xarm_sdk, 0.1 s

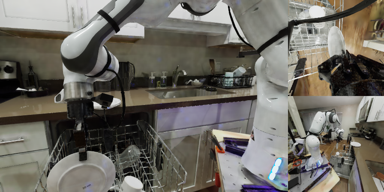R 539 250 -26, -27 30 -92, -59 70 40, 5. Camera 235 527 245, 36 -91 -23, -93 -37 0
arm.set_servo_cartesian([539.0, 250.4, -25.9, 156.4, -0.7, -139.4])
arm.set_gripper_position(54)

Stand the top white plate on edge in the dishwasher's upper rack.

arm.set_servo_cartesian([549.7, 245.2, -62.0, 156.8, -0.3, -139.3])
arm.set_gripper_position(0)
